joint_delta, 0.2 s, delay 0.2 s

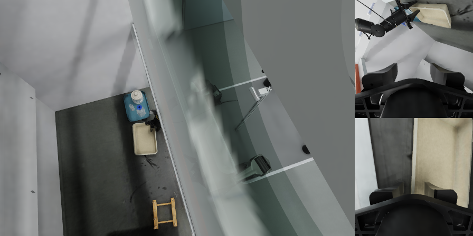R joints 13 122 -103 7 48 105, 518 -163 27, 45 18 -87, 89 -14 43, 38. L joints 8 98 -83 -82 67 66, 428 148 248, 48 -86 -20, 72 51 -47, 66. Camera 522 328 1325, -13 -37 -92, -94 33 0

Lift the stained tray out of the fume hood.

R502499499498498493462 L500500500500500500499
